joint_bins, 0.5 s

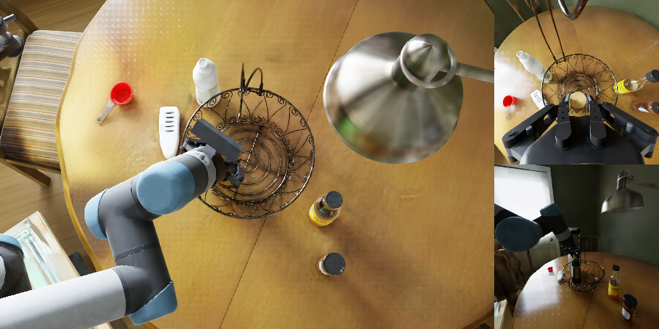R joints -227 -93 125 -147 -74 -30, 489 -231 237, 48 -11 -87, -23 -97 0, 30. Camera 255 -371 1282, 22 9 -97, 39 -92 0

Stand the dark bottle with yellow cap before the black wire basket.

128 117 123 143 128 128 1
